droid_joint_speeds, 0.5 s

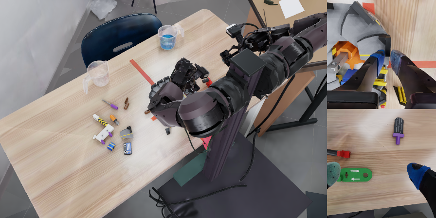R joints 17 87 -50 121 87 -41 -18, 259 -272 173, 50 -11 -86, -4 -99 10, 93. L joints -49 -2 74 66 -36 -31 68, 258 -52 68, 0 -19 -98, -100 0 0, 9. Camera -261 462 1105, 43 -31 -85, -59 -81 0

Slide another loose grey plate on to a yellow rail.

[0.00, 0.00, 0.00, 0.00, 0.00, 0.00, 0.00, 0.00, 0.00, -0.01, -0.01, 0.00, 0.00, 0.01, -0.01, 0.82]
